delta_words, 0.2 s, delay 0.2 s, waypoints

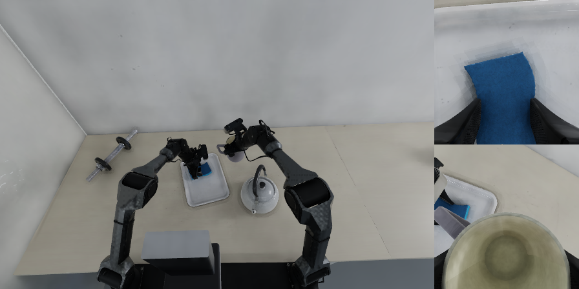R 59 705 551, -30 86 42, 81 0 58, 88. L -113 859 530, 30 95 7, 18 1 -98, 49. Camera 887, -2 78 62, 100 3 0

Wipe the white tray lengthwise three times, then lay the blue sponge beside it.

R right 1 tipaway 0 close 42 L left 12 down 1 away 36 tipaway 0 close 1
